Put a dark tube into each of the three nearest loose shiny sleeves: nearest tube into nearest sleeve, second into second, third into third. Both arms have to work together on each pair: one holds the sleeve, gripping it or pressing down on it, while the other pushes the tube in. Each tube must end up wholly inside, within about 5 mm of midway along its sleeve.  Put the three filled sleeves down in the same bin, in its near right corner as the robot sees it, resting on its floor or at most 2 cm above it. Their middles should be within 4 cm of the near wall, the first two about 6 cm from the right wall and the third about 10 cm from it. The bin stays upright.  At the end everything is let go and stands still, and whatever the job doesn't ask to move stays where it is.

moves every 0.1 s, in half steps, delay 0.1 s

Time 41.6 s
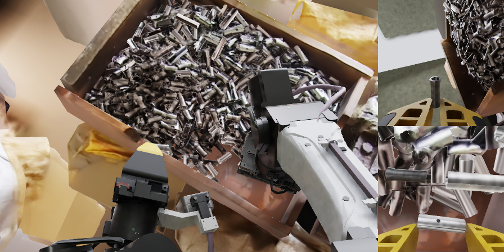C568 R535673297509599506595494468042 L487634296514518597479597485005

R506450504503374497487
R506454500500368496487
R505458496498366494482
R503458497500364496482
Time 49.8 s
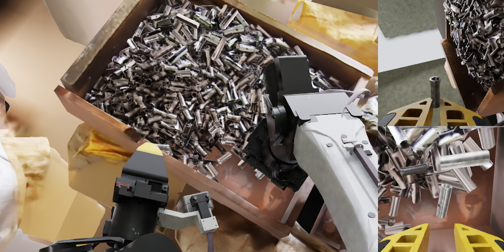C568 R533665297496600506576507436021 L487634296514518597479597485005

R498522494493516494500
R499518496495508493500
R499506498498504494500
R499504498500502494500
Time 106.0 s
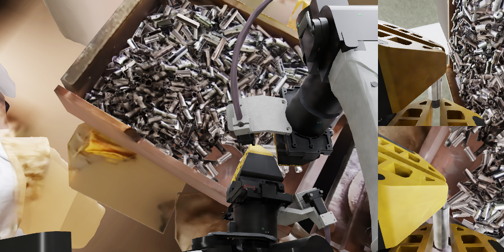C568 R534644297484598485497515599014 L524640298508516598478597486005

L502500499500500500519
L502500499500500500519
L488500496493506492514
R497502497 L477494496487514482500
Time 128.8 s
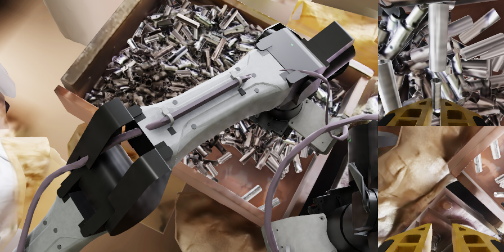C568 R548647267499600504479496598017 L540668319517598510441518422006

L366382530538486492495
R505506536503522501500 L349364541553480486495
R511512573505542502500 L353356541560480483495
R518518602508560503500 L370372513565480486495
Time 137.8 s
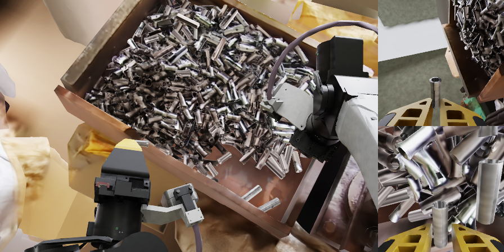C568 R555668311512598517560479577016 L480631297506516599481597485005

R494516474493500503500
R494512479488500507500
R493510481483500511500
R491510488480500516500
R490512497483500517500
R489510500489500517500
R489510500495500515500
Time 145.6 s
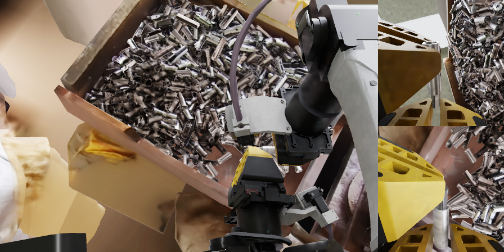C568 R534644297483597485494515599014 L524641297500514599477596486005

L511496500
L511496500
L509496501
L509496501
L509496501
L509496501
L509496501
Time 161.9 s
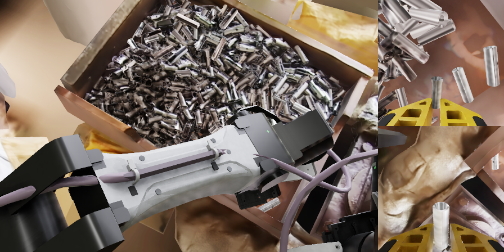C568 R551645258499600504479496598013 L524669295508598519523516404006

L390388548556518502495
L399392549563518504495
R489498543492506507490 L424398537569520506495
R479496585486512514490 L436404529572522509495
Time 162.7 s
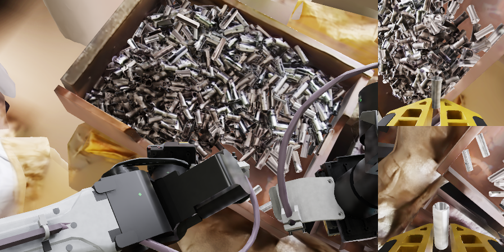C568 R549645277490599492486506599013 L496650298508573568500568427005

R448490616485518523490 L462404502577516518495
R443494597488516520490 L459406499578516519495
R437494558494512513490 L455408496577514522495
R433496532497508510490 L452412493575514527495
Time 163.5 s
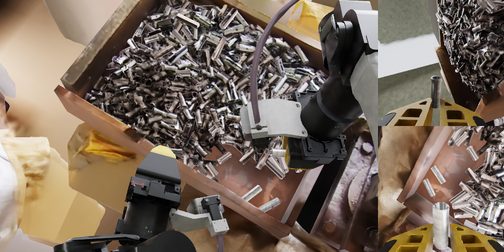C568 R537644296477596485495515599013 L493639296516523596474595482005

R486498509 L624468506510498486495
R486498509 L615470505508498482495
R486498509 L595468502505498481495
R491500505 L580468502505498481495
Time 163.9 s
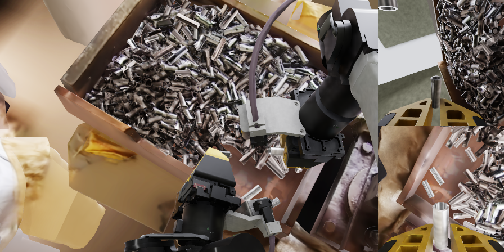C568 R536644297477596486496514599013 L511643297516522596469594484005

R496502501 L554462501505498479495
L534460500504498481495
L525458499504498481495
L525456499505498481495
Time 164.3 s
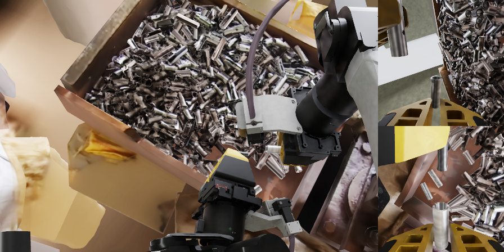C568 R536644297476596485496514599013 L516644297515521596469594484005

L523458500504498481495
L523458500504498481495
L519466499502500484495
L508478499503500490495
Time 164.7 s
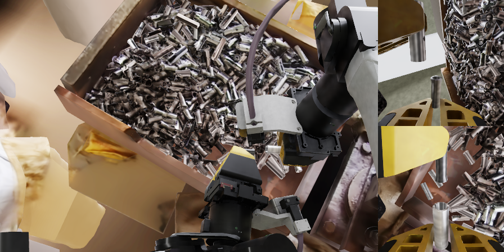C568 R536644297476596485496514599013 L518641297516520597473595485005

L504484499502500493495
L502488499
L502490499
L500492500
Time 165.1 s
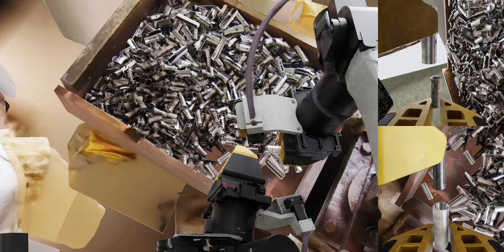C568 R535644297476596485496514599013 L519640297516518597476596486005

L500492500
L500492500
L500492500
L500496500
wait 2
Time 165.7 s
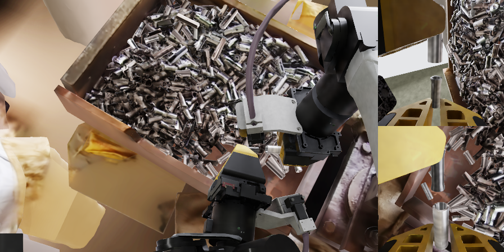C568 R535644297476596485496514599013 L519639297516518597477596486005

hold
L504502500
L509502501
L513504501
L515508501
L511512500
L506518500498500507495
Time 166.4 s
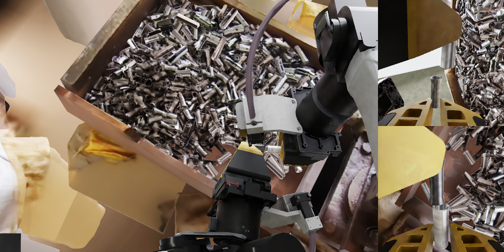C568 R535644297476596485496514599013 L521636297517517597480597486005

L502522499498500507495
L502524499498500507495
L502524499498500507495
L502524499498500507495
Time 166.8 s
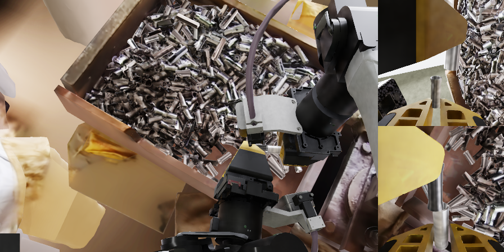C568 R535644297476596485496514599013 L521636297517517597480597486005

L500522500498500507495
L500516500
L500508500
L500504500
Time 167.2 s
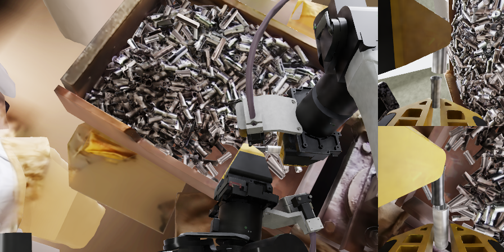C568 R535644297476596485496514599013 L521639297517518597478596486005

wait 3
R498500501501496502490 L500500500502500506495
R497500499503490501490 L500500500502502512495
R491500499503488501490 L500500500502502512495
R487500499501488502490 L500498500502502510495
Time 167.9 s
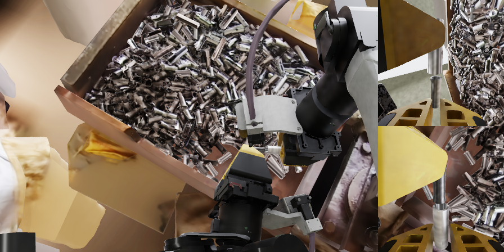C568 R535644297476596485494514599013 L521639297516518597475596486005

R485500499501490502490
R489500500500494500490 L506500500
R494500500 L511500502
L511502500
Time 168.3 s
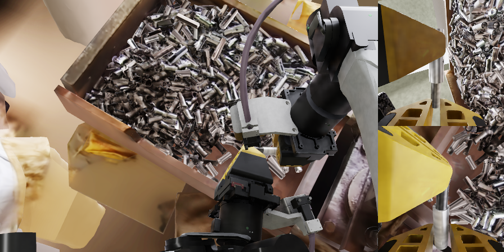C568 R534644297476596484490514599013 L522639297516518597474595486005

L511502500
L513502501
L515502501
L513502499
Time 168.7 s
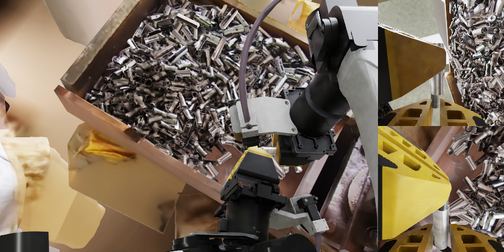C568 R534644297476596484490514599013 L524640297517519597473595486005

L506500500
hold
hold
hold
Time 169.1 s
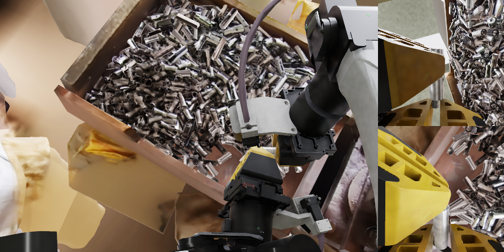C568 R534644297477596484490514599013 L525640297516518597472595487005

hold
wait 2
L503500501500500500525
L502500499500500500525
L500500500500500500517
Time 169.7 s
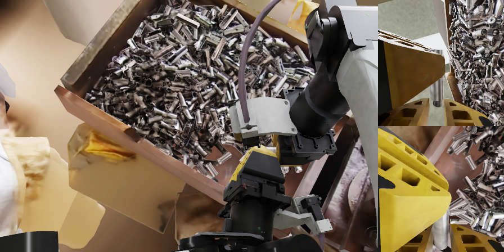C568 R534644297477596484489514598013 L525640297515518597471595487020

R496500500
R496500500 L488494496495504491500
R496500500 L474492493490508485500
R496500500 L466498489466522451500
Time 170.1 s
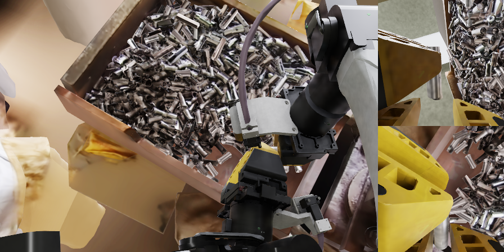C568 R534644297477596484489513598013 L525640297516519597472595486029

L462504489445534418500
R506502500 L476518488428540395494
R508502499 L493534488419544388494
R508502499 L513544482432540417500
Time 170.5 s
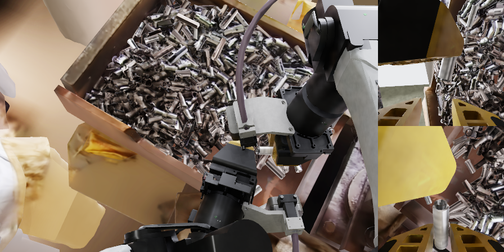C568 R532644297476596484488514598013 L520639297541528587507594466026

R508502499 L519544478448532447500
R506502500 L515530477468520472500
R506502500 L499524487480510486500
R504502500 L485528495486502497500
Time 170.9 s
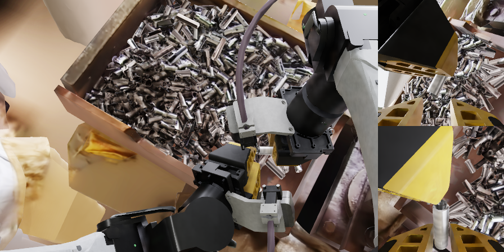C568 R532644297476596484489514598013 L524641294562531572526578444024

R504500499 L479528502492500501500
R504502499 L478526504493498503500
L476526505495496504500
L482518503
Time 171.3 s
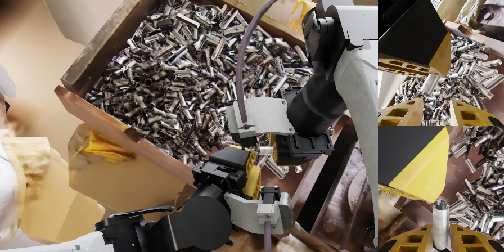C568 R533644297476596484489514598013 L524643294564532570526576441024

L488510502
L493502503
L497498503
hold
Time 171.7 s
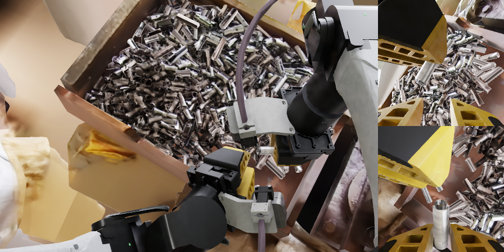C568 R533644297477596484489514598013 L522645294563534570526576440024

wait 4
R495500498500498500490 L500498500503502503509
R489500498500496500490 L500498500507504508509
R485498499 L500496500507504508500
R485498499501494502490 L500498500507504506500
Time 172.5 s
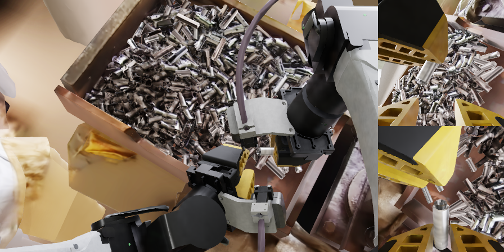C568 R533644297477596484489514598013 L522645294563534570525576440032

R485498499 L500496500504504505500
R487498499
R489498500 L501496497
R489498500 L501496497
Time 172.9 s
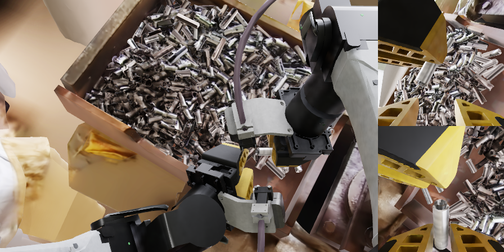C568 R532644297477596483488514598013 L522645294562534570523578441032

R489498500 L501496497
R489498500 L501496497
R491498499
R494498500
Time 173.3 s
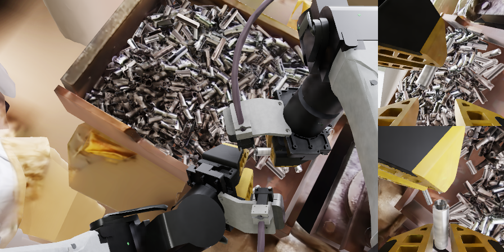C568 R532644297477596483487514598013 L522644294563534570522578442032

R496498500
hold
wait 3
R496500500 L502500499500500500494
R494500500 L502500499500500500494
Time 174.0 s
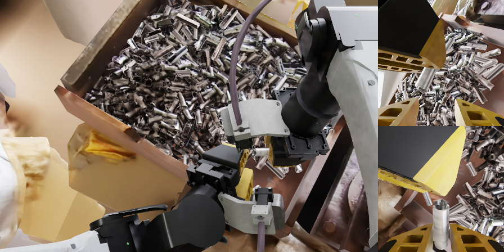C568 R531644297477596483486514598013 L522644294563534570522578442031

R494500500500498500490
R494500500
hold
hold
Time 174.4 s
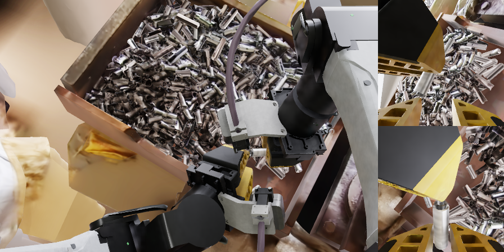C568 R530644296477596483485514598013 L522644294563534570522578442027

hold
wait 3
R442500488502482499490
R384500476502462499490
R448500488500484500490
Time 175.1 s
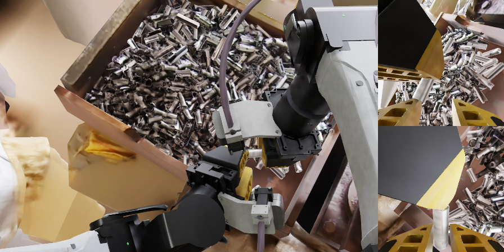C568 R528644297481597483481513597013 L521645295561535571522579442027

R515494494495512510490 L514490497500504494500
R527490492491522523490 L521484494498508490500
R530492495494522517490 L518486495499506492500
R534494500497518510490 L510492498
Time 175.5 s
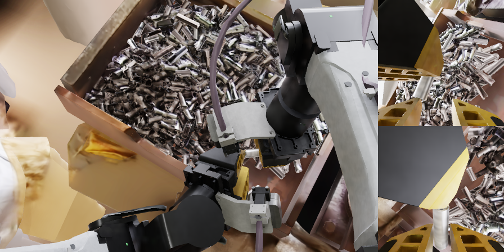C568 R528644297481597483482513597013 L521645294561535571522579442027

R539496500498516505490 L504496500
R532498501499512503490 L501496502524510523500
R521498498499508503490 L499500503547522551500
R510498498 L499502503563532570500
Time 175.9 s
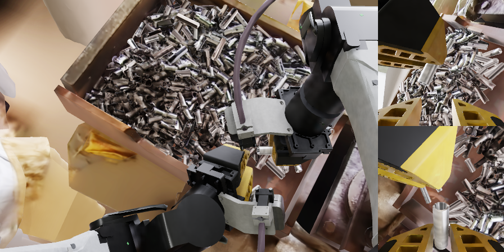C568 R533644297477596484488513598013 L522644294563534570517582445027

R510498498 L499504503571536580500
R510498498 L498504501555526560500
R510498498 L498504501534516538500
R508498499 L496504501517506521500
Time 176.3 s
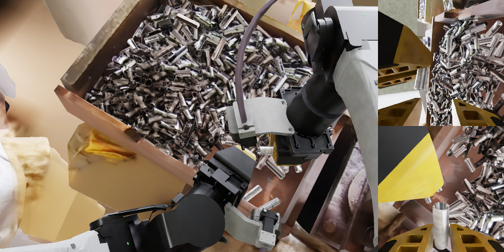C568 R533644297476596484489513598013 L522644294564533570483594471027

R506498498 L496506501509502512500
L496506501505500507500
L496506501502500506500
L496506501
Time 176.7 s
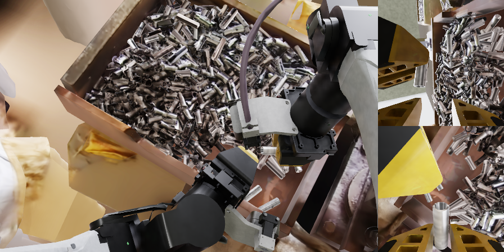C568 R534644297476596484490514599013 L522644294564533570477594476027

L496506501
L496506501
L498506501
L498506501
L498504501
hold
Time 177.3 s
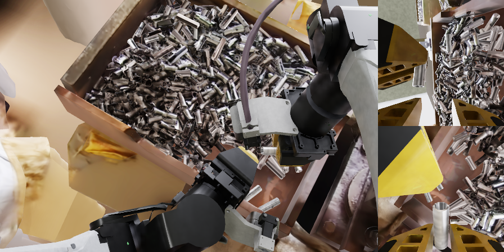C568 R534644297476596484490514598013 L522644294563534569476594477027

hold
hold
L449498513
L400494523
R498508501501492497490 L360490530
